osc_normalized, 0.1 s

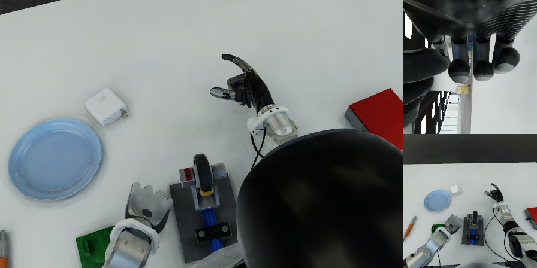R 427 -71 84, 47 87 17, -88 44 19, 84, tips -16 -42 138, -19 -145 130, 5 -76 88, 19 -80 85, 30 -85 75. L 215 114 14, 9 14 -99, 81 -58 -1, 19, tips -1 79 133, -3 112 133, 7 79 84, 22 81 85, 36 82 77. Camera -32 94 714, 48 -14 -86, -27 -96 0

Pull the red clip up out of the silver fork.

[0.000, 0.000, 0.000, 0.000, 0.000, 0.000, -1.00, 0.000, 0.000, 0.000, 0.000, 0.000, 0.000, 0.000, 0.000, 0.000, 0.000, 0.000, 0.000, 0.000, 0.000, 0.000, -0.001, 0.000, 0.002, 0.000, 0.000, 0.000, 1.00, 0.000, 0.000, 0.000, 0.000, 0.000, 0.000, 0.000, 0.000, 0.000, 0.000, 0.000, 0.000, 0.000, 0.000, 0.000]
